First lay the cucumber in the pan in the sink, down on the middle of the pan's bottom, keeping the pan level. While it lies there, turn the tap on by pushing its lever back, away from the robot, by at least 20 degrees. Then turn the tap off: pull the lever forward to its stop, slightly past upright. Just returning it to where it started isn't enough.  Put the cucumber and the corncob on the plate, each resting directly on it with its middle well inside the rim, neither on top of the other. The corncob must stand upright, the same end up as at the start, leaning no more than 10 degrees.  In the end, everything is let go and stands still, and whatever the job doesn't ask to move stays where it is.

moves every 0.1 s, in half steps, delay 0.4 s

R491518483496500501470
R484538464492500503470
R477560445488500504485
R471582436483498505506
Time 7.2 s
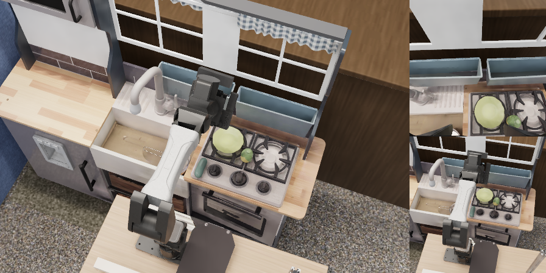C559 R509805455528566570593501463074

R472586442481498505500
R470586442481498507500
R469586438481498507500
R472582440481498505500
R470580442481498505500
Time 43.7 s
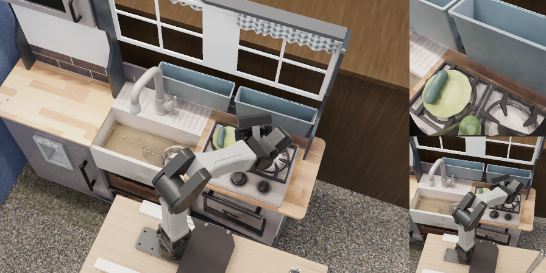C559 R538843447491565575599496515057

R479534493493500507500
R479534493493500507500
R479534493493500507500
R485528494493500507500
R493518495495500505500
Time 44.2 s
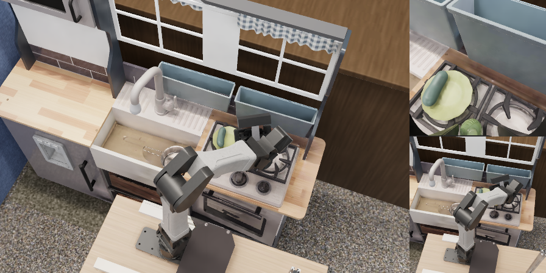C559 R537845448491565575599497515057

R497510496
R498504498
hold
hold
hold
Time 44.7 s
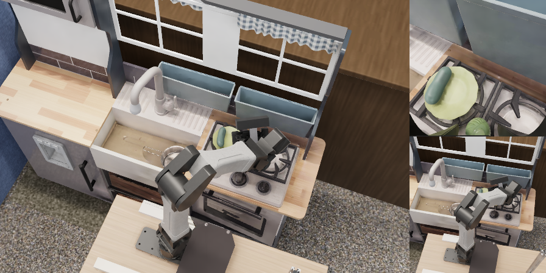C559 R535849447488567573599501515057

hold
R500500500500500500466
R500500500500500500466
R500500500500500500481
R500500500500500500494
R500500500500500500494
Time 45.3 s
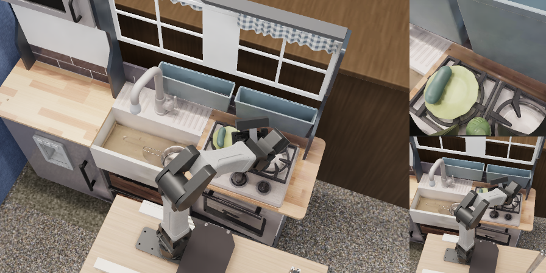C559 R535849447488567573599501515049

R500500500500500500494
R500486500504500501504
R500472500508500501500
R497450505508500501500
R491428510508500501500
R497426517508514499500
R507428531509528492500
R506440534507540491500
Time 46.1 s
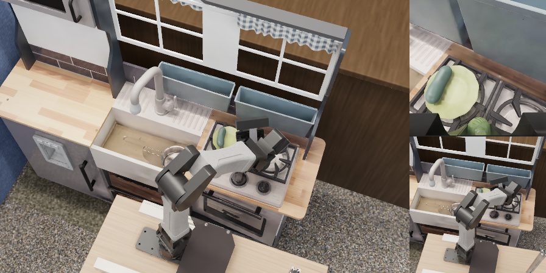C559 R534849447487568573599502515029

R498458525501550496500
R490478516494556503500
R490488512493558505500
R494486513494560503500
R496482515496562501500
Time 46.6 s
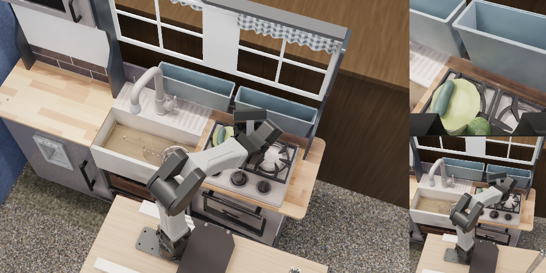C559 R532842451496566575600501504029

R497480517498562498500
R499478516498562498500
R503478516500564498500
R505476517501564496500
R511476516501558496500
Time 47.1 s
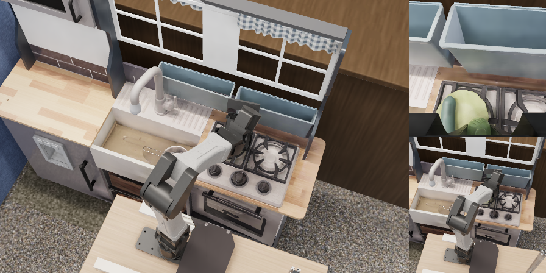C559 R527843455516572567597503474029

R515476518503552495500
R519480519505538495500
R517484517507524495500
R515486518508514497500
R513488518508508497500
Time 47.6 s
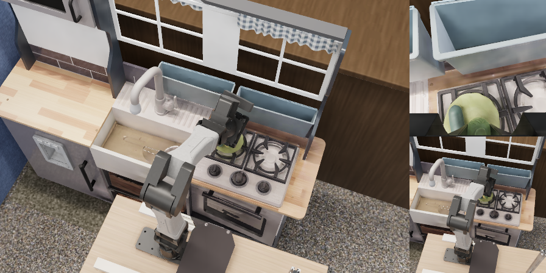C559 R523844457536576554583500445029

R511492518508504497500
R509498515508502497500
R508498511
R503500506
hold
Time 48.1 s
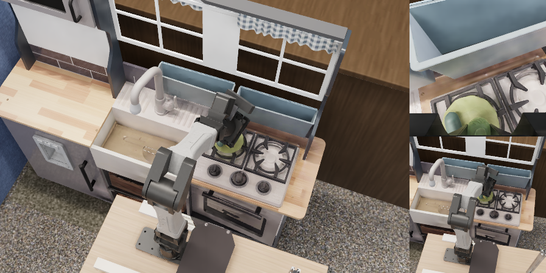C559 R524845458543575549576499435029

hold
R502498502
R502498502
hold
hold
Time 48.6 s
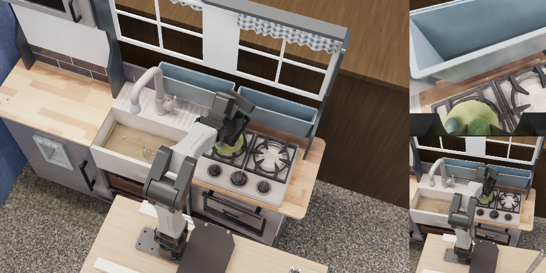C559 R525845460544574551576499434029

R502498502500500500514
R502498500500500500514
R502498502500500500509
hold
hold
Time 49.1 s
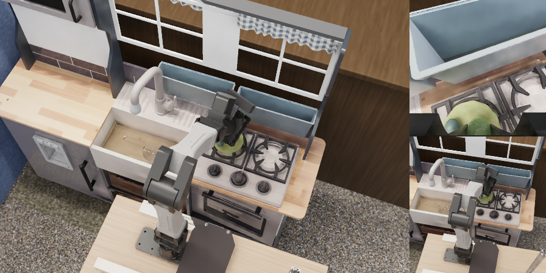C559 R525845460545574551575500434031

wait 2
R500480498504500497500
R497462494507500493500
R492446489512500490500
R485432484516500487500
R468428465511500490500
R455432447505500495500
R460448452504500497519
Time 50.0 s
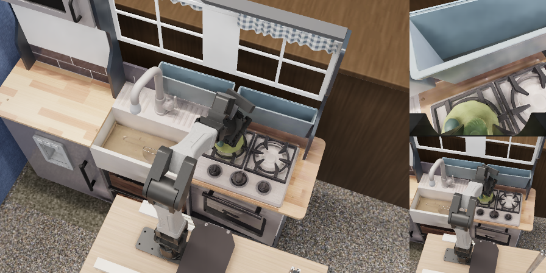C559 R525844460545573551575499434041

R472462468506502497519
R482480479504502497507
R484490478
R484488478
R484486478
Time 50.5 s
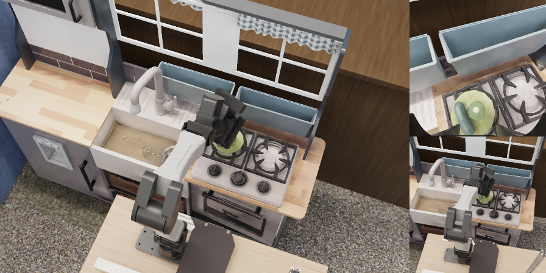C559 R519832453548568555576499435058

R483484481
R487488484
R490492488
R492494489
R492496491
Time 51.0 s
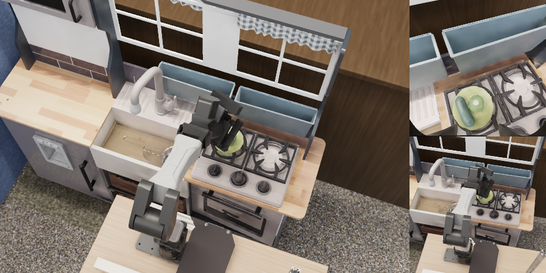C559 R517830451549568555575499434060

R492496491
R492496491
R495496493
R497496496
hold
hold
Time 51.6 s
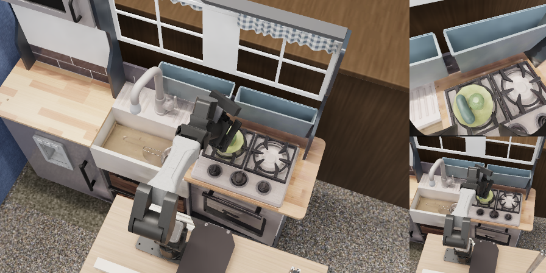C559 R516829450549567555575499434060

hold
hold
hold
hold
hold
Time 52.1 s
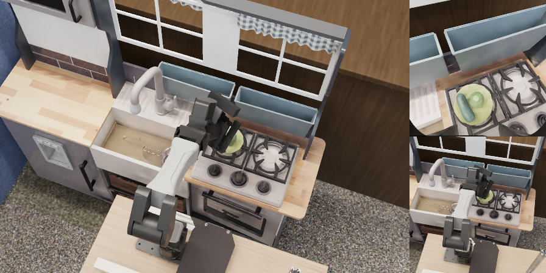C559 R515829449549567555575499434060

hold
hold
hold
hold
hold
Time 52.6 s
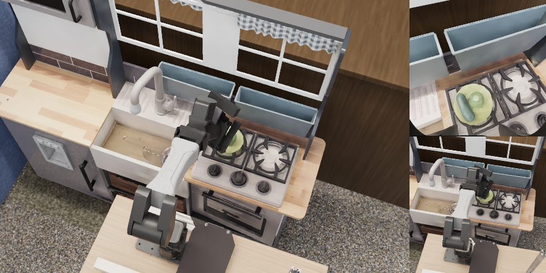C559 R515829449549567555575499434060

hold
hold
hold
hold
hold
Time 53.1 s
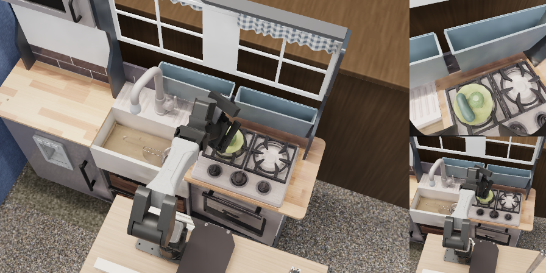C559 R515829449549567555575499434060

done
